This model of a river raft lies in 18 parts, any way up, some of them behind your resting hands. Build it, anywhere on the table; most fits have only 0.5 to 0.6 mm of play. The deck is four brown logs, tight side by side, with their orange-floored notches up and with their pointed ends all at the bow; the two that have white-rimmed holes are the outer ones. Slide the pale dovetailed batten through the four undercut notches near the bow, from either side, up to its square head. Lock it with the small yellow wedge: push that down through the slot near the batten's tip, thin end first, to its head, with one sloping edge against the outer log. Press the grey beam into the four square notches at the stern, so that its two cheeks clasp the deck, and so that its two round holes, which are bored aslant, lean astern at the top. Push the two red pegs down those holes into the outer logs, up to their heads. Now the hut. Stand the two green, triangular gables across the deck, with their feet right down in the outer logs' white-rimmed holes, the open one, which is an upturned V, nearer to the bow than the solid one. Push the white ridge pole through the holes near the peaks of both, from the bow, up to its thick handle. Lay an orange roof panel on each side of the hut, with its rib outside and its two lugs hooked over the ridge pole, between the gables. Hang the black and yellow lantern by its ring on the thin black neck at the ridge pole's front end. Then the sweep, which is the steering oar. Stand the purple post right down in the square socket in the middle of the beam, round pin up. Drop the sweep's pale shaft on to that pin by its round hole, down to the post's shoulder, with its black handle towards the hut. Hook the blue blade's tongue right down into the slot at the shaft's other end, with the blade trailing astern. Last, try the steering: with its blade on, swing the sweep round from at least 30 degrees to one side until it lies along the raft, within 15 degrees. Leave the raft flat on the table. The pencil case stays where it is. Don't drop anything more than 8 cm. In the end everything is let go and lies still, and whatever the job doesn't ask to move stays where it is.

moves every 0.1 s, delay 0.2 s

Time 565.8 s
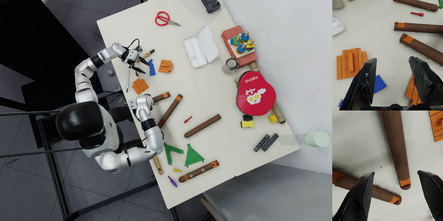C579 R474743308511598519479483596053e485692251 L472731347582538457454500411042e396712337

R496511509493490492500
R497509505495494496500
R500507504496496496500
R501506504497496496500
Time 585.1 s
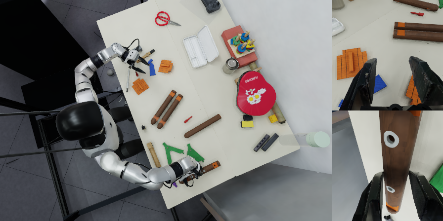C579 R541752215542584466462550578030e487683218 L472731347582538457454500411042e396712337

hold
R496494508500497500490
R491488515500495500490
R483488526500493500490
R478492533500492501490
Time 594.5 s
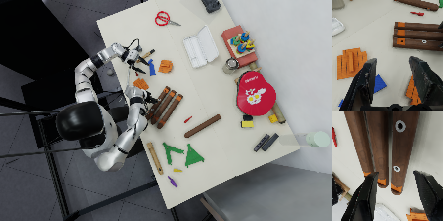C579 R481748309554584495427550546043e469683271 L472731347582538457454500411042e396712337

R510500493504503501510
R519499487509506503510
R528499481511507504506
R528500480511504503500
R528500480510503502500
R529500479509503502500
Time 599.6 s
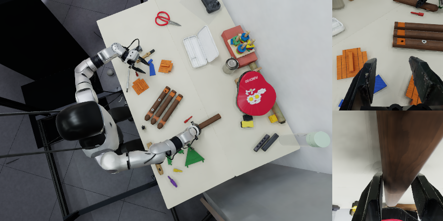C579 R542761275542587526448500585030e488694242 L472731347582538457454500411042e396712337

R502499498500500499488
R501495498
R501491499
R501481500
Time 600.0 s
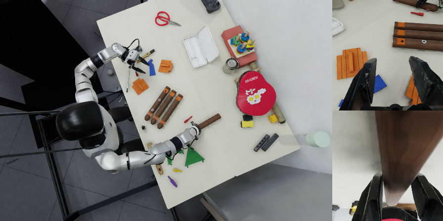C579 R542761274542587526448500585030e488693241 L472731347582538457454500411042e396712337

R501472504
R500478503
R498491504
R497498505
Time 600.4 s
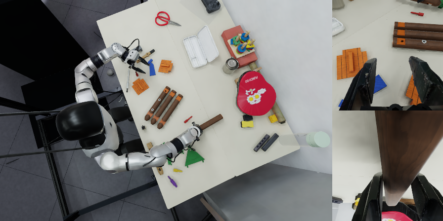C579 R543754273543587525447502585030e489689239 L472731347582538457454500411042e396712337

R500497504
R500497504
R500497504
R501497503
R501497503
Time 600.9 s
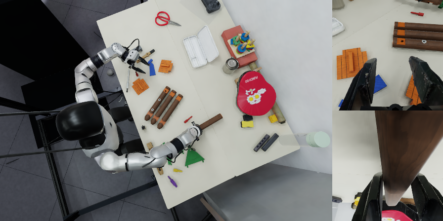C579 R542754273542587525447501585030e489688238 L472731347582538457454500411042e396712337

R501497502
R501498501
hold
hold
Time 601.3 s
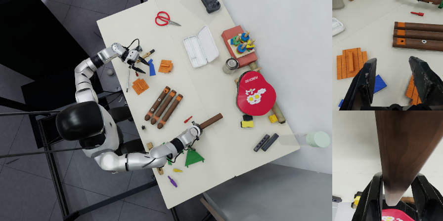C579 R543753274542587526447500585030e489688238 L472731347582538457454500411042e396712337

hold
R496491501502501505490
R493481503505502509490
R483475508508503515490
R475474512510504519490
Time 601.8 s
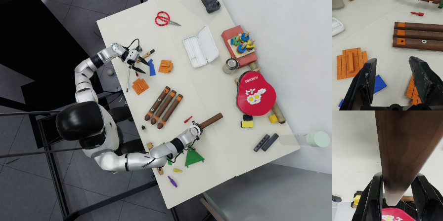C579 R542750275539588528448496585030e489686239 L472731347582538457454500411042e396712337

R467478517510504519490
R465481519509503518490
R467486518508502515490
R464488522507501515490
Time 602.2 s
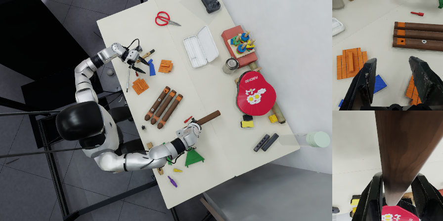C579 R534741279524590535456478587030e489681238 L472731347582538457454500411042e396712337

R463487523507502514490
R460486526508501514490
R459486527509501513490
R459487527508501513490
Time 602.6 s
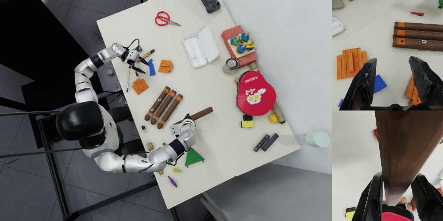C579 R523736285512590541462466586030e489678235 L472731347582538457454500411042e396712337

R459487527508501513490
R459487527508501513490
R459487527509502513490
R458487527509502513490
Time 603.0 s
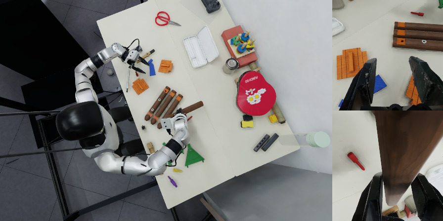C579 R510732293501588548470454584030e488676232 L472731347582538457454500411042e396712337

R458488526509502514490
R458487526508501514490e501505499
R458487526508501514490e502506500
R457485526510501515490 L501498496504504499510
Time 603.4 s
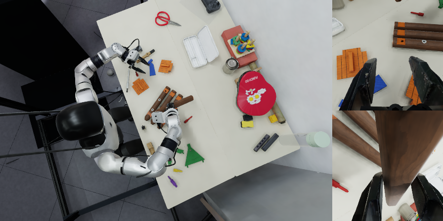C579 R498728301491583555479444581030e488675231 L472731347582538457454500411042e396711337

R456486525510501516490 L502495491509508498510
R461488521509501515490 L502494489510510498506
R461487519510502517490 L504491483512512498500
R460486519512503519490 L505488478514514497500
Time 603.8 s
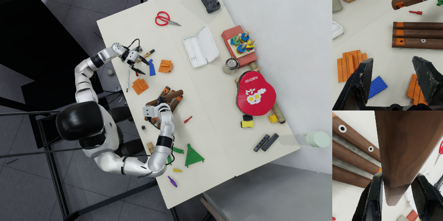C579 R485724308481575563491435575030e488676231 L472730345580540455448507415051e396711337

R461486515513503521490 L506485471516516497500
R467485511513503521490 L507483468516516496500
R475485504514503520490 L508481466516516496500
R481485500515503519490 L508480464516516496500
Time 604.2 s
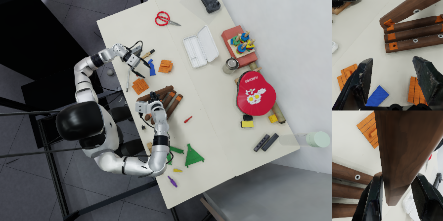C579 R475721313470562572510427567030e489679230 L474725337573546449435523428051e397708339

R489486494516504518490 L508480463516515497500
R492485491517504517490 L508481463515514498500
R494487493512503512490 L505489474510509499500
R497487490513502511490e496516481 L505491475509509499500
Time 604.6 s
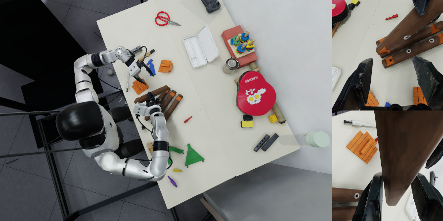C579 R474718311467544583531422554030e489684224 L477717324565553446424539448051e400703341

R501487486514503512490e494519477 L507489472510511499500
R501488488513503509490 L506490478509509499500
R504486487514502508490 L505495477509509500500
R507487483515503511490 L506494474511510500500
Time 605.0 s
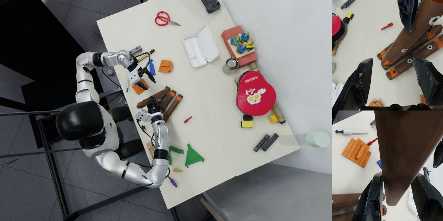C579 R477717306469530590545421542030e487689217 L479712315560558445420548464051e405698343

R513489476517505515490 L509491469515513498500
R513488477518506514490 L508498472515512501500
R506488485514503510490 L505505482509508503500
R505488487513503509490 L505506486509507502500
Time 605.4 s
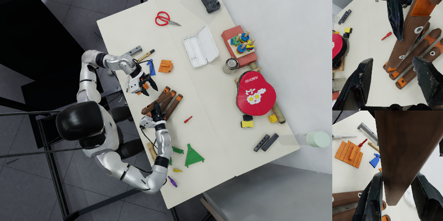C579 R483716299473512596559423526030e484693211 L482707304554564445418556485051e413695345

R505490488513503509490 L506505487510508501500
R506492487513504510490 L508501487510508499500
R503491491512503508490 L507506491507505500500
R500491494510502507490 L507509494504502501500
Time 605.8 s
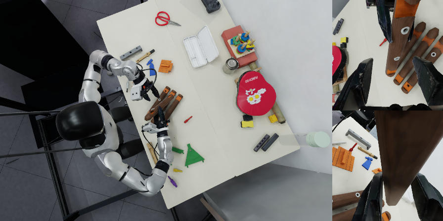C579 R487715294479499598567427514030e482696209 L483708298548570447418557501051e421694344

R498492495509501507490 L507508495503502500500
R498493495508501506490 L507506495
R498493496508501506490 L507505496502501499500
R498492496508501506490 L507504495502501499500
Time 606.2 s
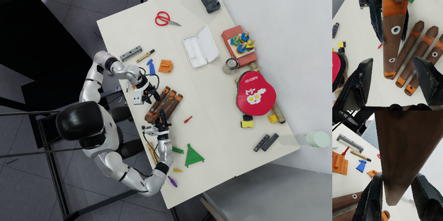C579 R488714292483491598572431506030e481699208 L484711296545573449417556507051e426694344

R497493497507500505490 L506502498
R496493497510502508490 L505500500
R496494497514505512490 L504499501
R495494497512504510490 L504498500
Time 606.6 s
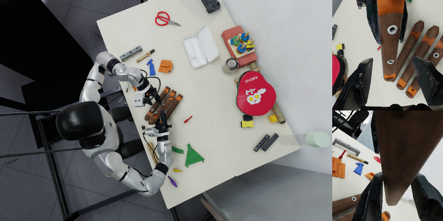C579 R489714291486485598575434500030e480701208 L485712295544574449417556509051e427695343

R495493498508501505490 L504498500
R496493499504499502490 L503498501
R495495499503499502490
R494495499503499502490
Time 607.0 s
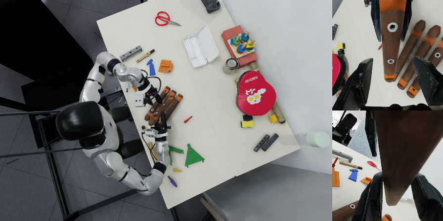C579 R489713291492476597580440492030e479704208 L486712295545574450418556508051e428695343

R494495499503498502490
R496496499503499501490
R497497499
hold
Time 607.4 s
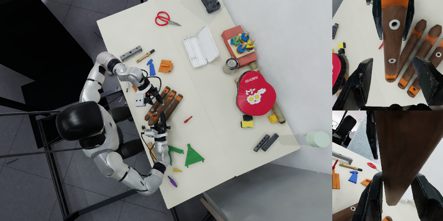C579 R488712290492474596581441491030e479705208 L486712295545574450418556508051e428695343

hold
hold
hold
L502505497500500499496
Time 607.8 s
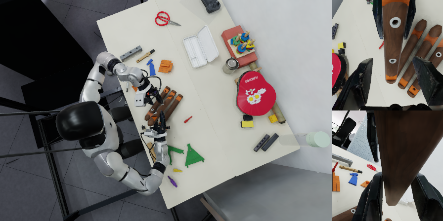C579 R488712290492473596581442491030e479705207 L486712295545574450418556508051e428695343

L505509495
L507513493500499498493
L506514494499499499495
L504510496
L503508496
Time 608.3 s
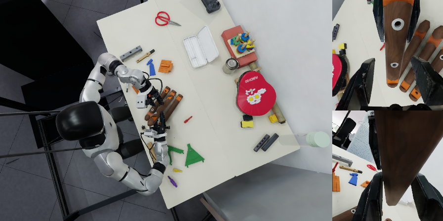C579 R488712290492473596581442491030e479705207 L489715293547572450419558507044e429696342

L504507496
L504507496
L504507496
L504506497
